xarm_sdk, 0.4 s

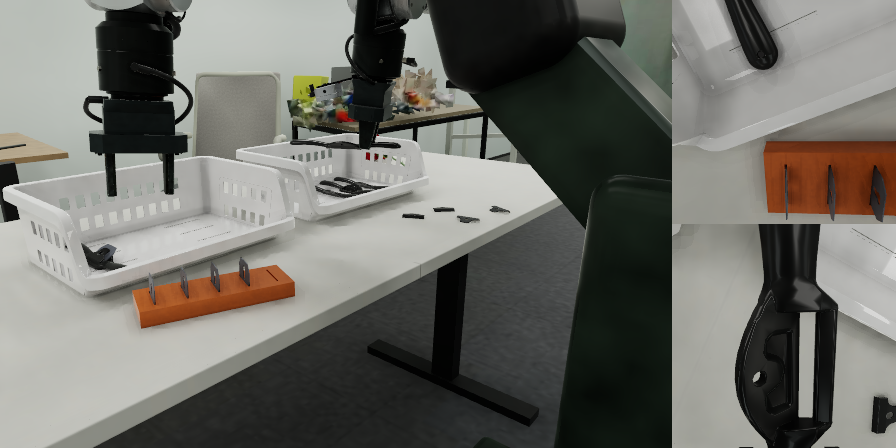R 222 -87 168, 10 3 -99, 47 -88 2, 20. L 250 335 156, 0 7 -100, -36 -93 -7, 57. Camera -387 640 307, 66 -69 -30, -73 -69 0
right.set_servo_cartesian([221.7, -86.6, 168.3, 178.9, -6.1, 28.2])
right.set_gripper_position(192)
left.set_servo_cartesian([249.7, 335.2, 155.7, -176.1, 1.3, -21.1])
left.set_gripper_position(546)

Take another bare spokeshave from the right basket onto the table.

right.set_servo_cartesian([125.8, -42.2, 114.3, 179.9, -6.2, 42.2])
right.set_gripper_position(0)
left.set_servo_cartesian([249.7, 335.2, 155.7, -176.0, 1.3, -21.1])
left.set_gripper_position(552)
